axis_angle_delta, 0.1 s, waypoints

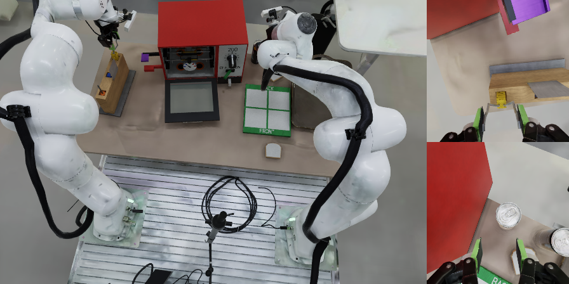R 681 -151 174, 45 26 -86, 47 -88 -2, 51. L 574 458 233, 1 -1 -100, -100 7 -1, 48. Camera -209 -9 1170, 39 3 -92, 11 -99 2

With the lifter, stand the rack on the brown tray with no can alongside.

right position: -3.7 0.0 1.7; rotation: 0.39 -0.19 0.90 7.3; gripper: 5.0
left position: 0.0 0.0 4.1; rotation: 0.59 0.68 -0.43 0.6; gripper: 0.8
